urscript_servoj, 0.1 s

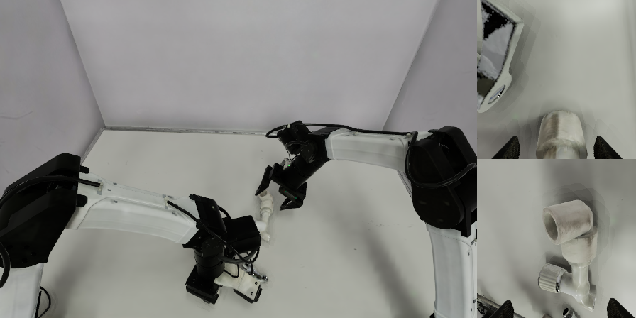R joints 34 120 91 -44 -22 52, 349 -84 85, 2 47 -88, -24 -85 -46, 76. L joints -70 116 78 -52 0 41, 128 53 31, 1 -1 -100, -94 35 -1, 61. Camera -165 -2 682, 75 1 -66, 3 -100 2
servoj([0.5973, 2.0918, 1.5951, -0.7640, -0.3906, 0.9019]) # right
rq_move(49) # right
servoj([-1.2196, 2.0197, 1.3682, -0.9081, 0.0066, 0.7177]) # left
rq_move(91) # left

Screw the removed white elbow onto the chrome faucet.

servoj([0.6195, 2.0351, 1.5038, -0.6868, -0.3285, 0.8436]) # right
rq_move(45) # right
servoj([-1.2220, 2.0253, 1.3573, -0.9191, 0.0129, 0.7019]) # left
rq_move(90) # left
